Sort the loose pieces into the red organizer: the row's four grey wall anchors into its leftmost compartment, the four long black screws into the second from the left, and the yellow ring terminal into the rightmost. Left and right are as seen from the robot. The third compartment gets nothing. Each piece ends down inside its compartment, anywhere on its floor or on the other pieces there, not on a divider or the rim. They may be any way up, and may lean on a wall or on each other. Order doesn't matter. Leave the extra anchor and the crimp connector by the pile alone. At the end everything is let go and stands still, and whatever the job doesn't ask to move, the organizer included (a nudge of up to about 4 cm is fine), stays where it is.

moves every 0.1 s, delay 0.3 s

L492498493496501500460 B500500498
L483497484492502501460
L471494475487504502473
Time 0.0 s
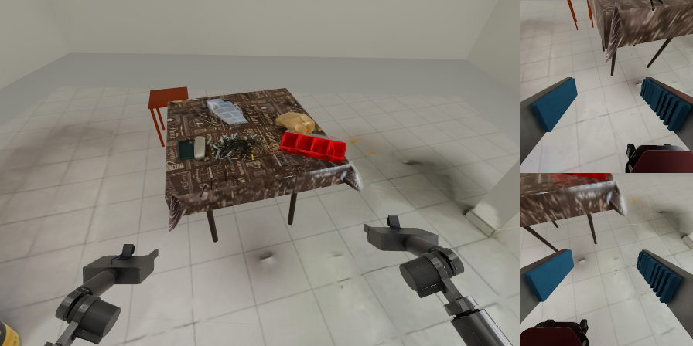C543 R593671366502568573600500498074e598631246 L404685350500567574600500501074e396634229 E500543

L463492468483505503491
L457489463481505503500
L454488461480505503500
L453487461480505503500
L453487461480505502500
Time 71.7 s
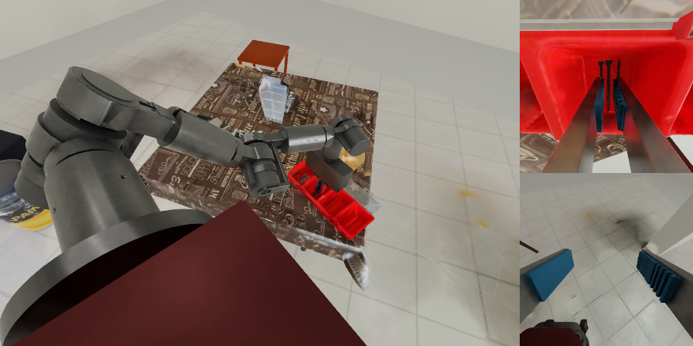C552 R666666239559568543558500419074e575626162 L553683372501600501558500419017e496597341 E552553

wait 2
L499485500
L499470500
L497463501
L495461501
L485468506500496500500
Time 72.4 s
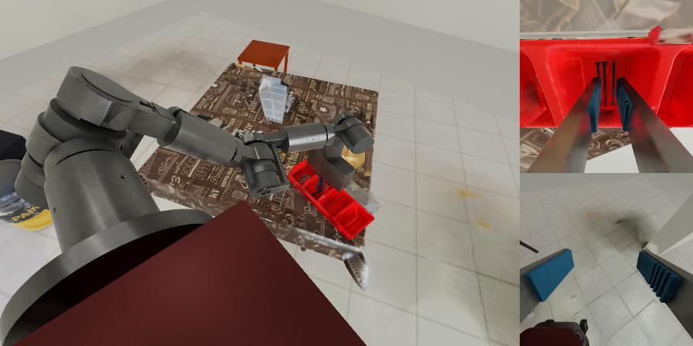C552 R666666239559568543558500419074e575626162 L554676371502600500557499418017e495597341 E552553

L475477511500493500500
L460488517499490501510
L450495521499489501510
L443500524500488501500
L442502525500488500500
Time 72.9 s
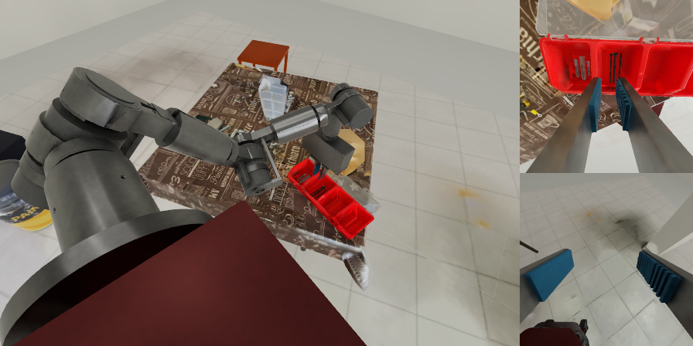C552 R666666239559568543558500419074e575626162 L543662376502600500564499424023e488601344 E552553

L442505524500488500500
L443506524500488501500
L444511524499488501500
L445514524499488500500
L455520519500490500500
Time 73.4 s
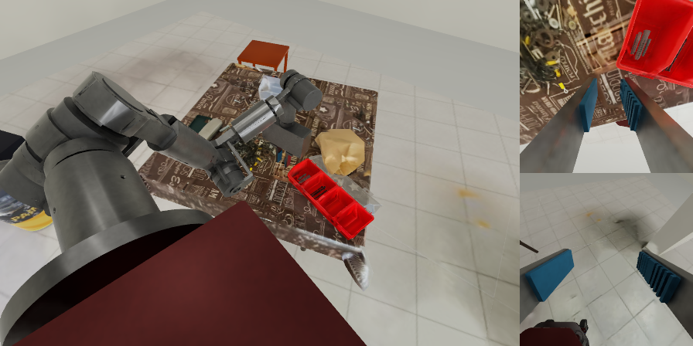C552 R666666239559568543558500419074e575626162 L514663389501600501580499440026e471610347 E552553

L465524515500491501500
L479524509500494501500
L490523504500496500500
L496513501
L499503500
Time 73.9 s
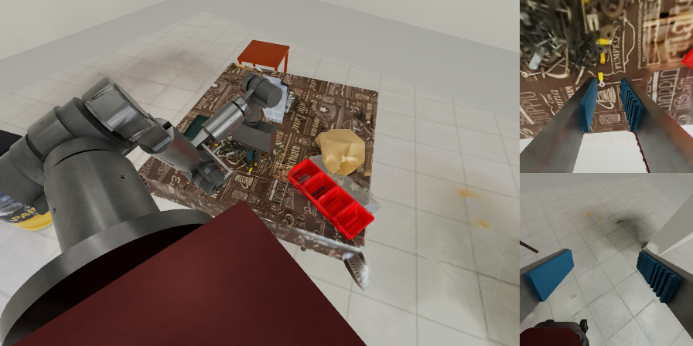C552 R666666239559568543558500419074e575626162 L493673398501600500589499455026e458613348 E552553

hold
hold
L498511500500499500500
L497522500500498500500
L497524500
L499521500
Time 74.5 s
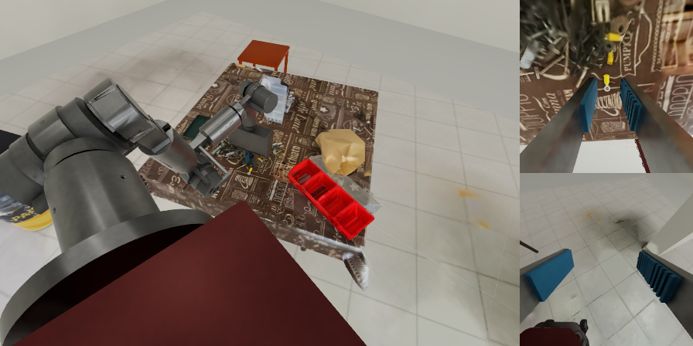C552 R666666239559568543558500419074e575626162 L492678399501600500590499456026e457614347 E552553

L500513500500499500474
L500506500500499500474
L500502500500500500494
L499500500500500500494
L499500500500500500494
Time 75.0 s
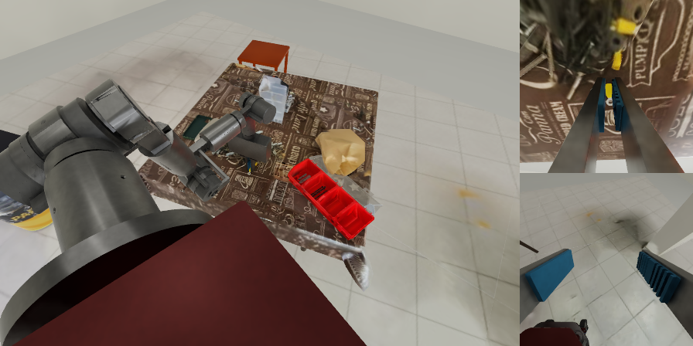C552 R666666239559568543558500419074e575626162 L492686399501600500591499459007e456615346 E552553

hold
L501488499
L502475499500501500494
L510465493501504500494
L518459488501507499494
L530463478500508498494
L540469471501508498494
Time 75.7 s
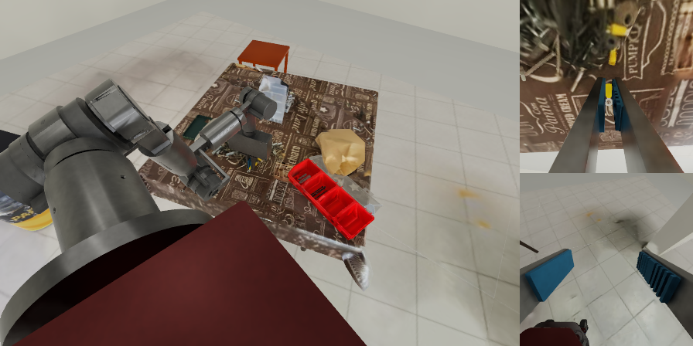C552 R666666239559568543558500419074e575626162 L493678397501600500590499456007e458615345 E552553

L548479466501509499494
L551485464501509499494
L552490462501509498494
L552494462501509498494
L552498462501509498494
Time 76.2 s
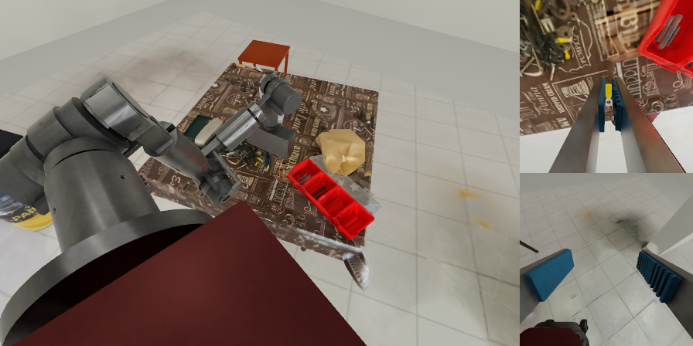C552 R666666239559568543558500419074e575626162 L514663382503600501582498443007e469614342 E552553

L553499462501509498494
L553500462501509499494
L553499462501509499494
L553499462501509498494
L553499462501509498494
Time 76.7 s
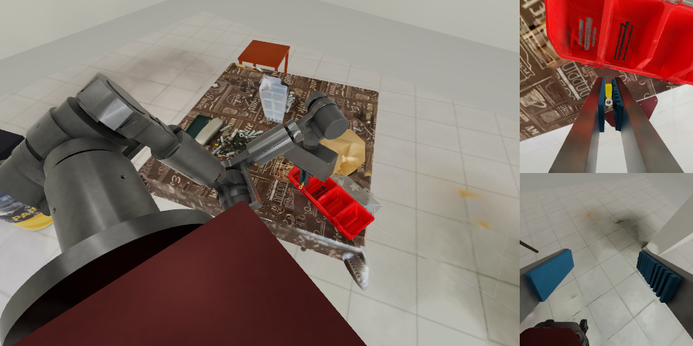C552 R666666239559568543558500419074e575626162 L541662361506600502571497430007e485611333 E552553

L548503466501509498494e525480495
L544507470501508498494e522479499
L531520480500505499494
L522528487
L511537494
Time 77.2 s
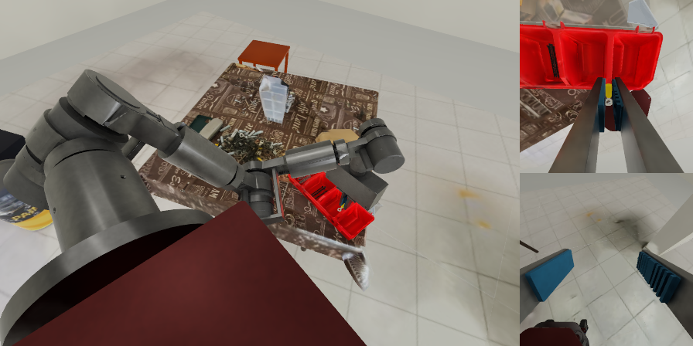C552 R666666239559568543558500419074e575626162 L567664343509600502560496420007e498603327 E552553

L506541499e505493504
L503531501e504492506
L502518502
L502508501500500500514
L500503501500500500511
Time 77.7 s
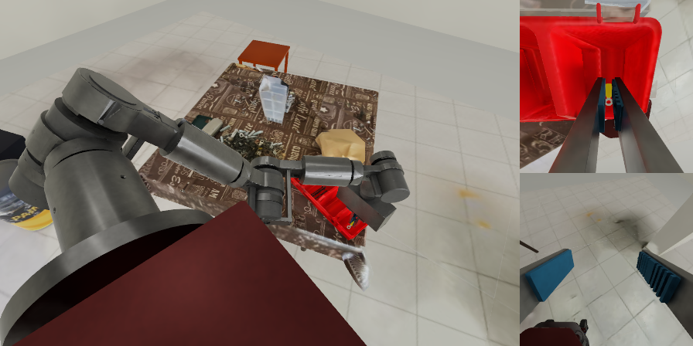C552 R666666239559568543558500419074e575626162 L573682339510599501558495419007e503599326 E552553

L500500500500500500506
Le500498505
hold
hold
hold
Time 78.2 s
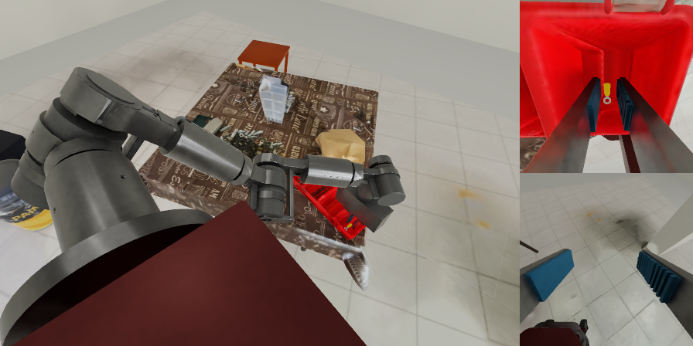C552 R666666239559568543558500419074e575626162 L574684339510599501558495418018e504597327 E552553

L499487500
L498475499
L497462499
L495454499
L490457498500500500540e493499516
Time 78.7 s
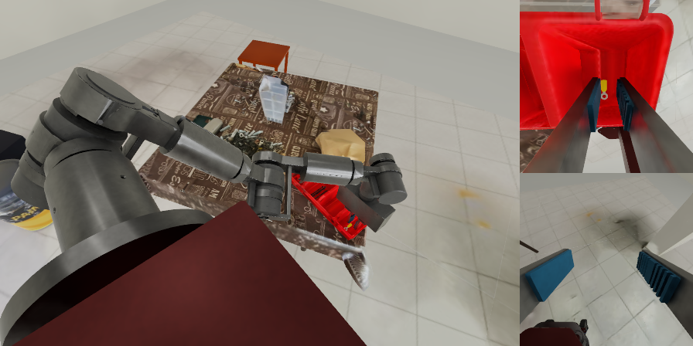C552 R666666239559568543558500419074e575626162 L574678339511599502558495418018e503597330 E552553

L485462497500500500540e490501517
L476471495501501501534
L470478493500501500517
L473487494500500500505
L479493496
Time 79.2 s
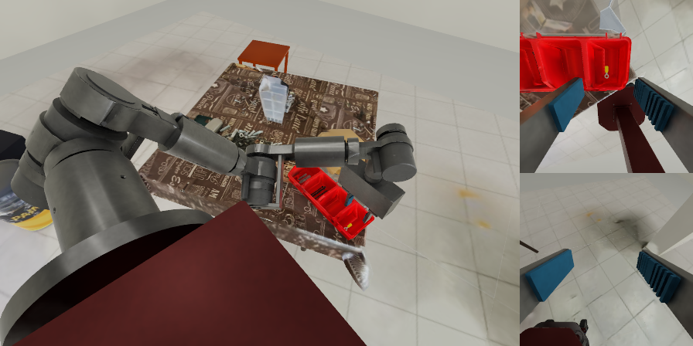C552 R666666239559568543558500419074e575626162 L568656338511599502558496418069e498599335 E552553

L490497497
L497500499
hold
hold
hold
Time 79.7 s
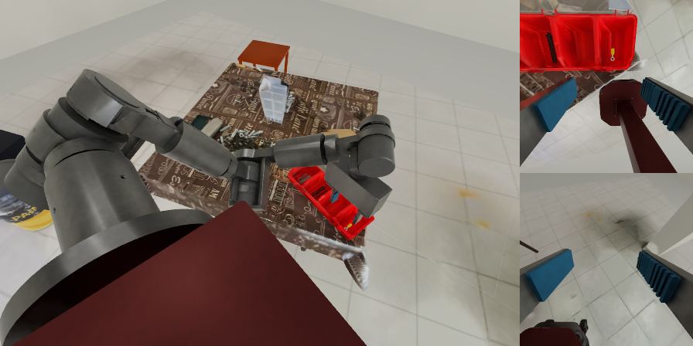C552 R666666239559568543558500419074e575626162 L559652335511599502557495418074e493604336 E552553

hold
hold
hold
hold
hold
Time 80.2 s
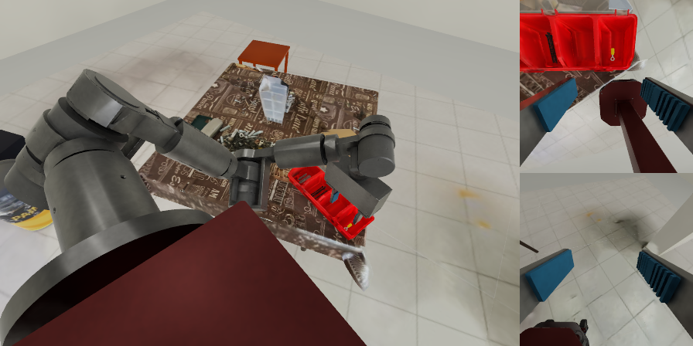C552 R666666239559568543558500419074e575626162 L559652335510599502557495418074e493604336 E552553

hold
hold
hold
hold
hold
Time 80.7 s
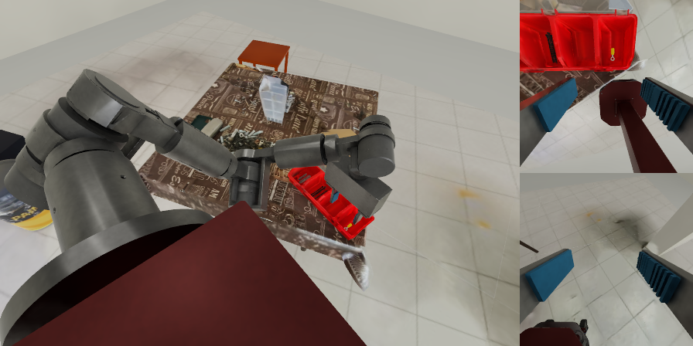C552 R666666239559568543558500419074e575626162 L559652335510599502557495418074e493604336 E552553

done
